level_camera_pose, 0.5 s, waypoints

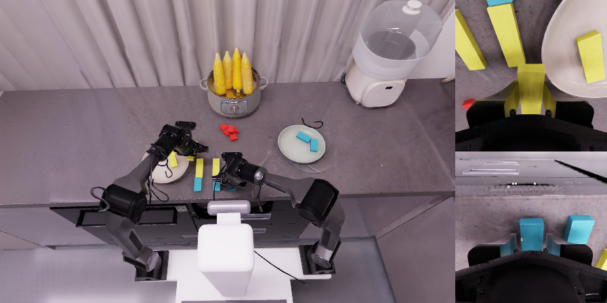R -7 893 449, -8 96 27, -100 -7 -4, 40. L -169 836 556, 8 94 33, -99 3 14, 28. Camera 913, -2 83 56, 100 3 0
R498723362492596527400493496040 L458709389508594533401503514028

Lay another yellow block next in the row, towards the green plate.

R501714365495597526400495497041 L461708390507594534401503512000
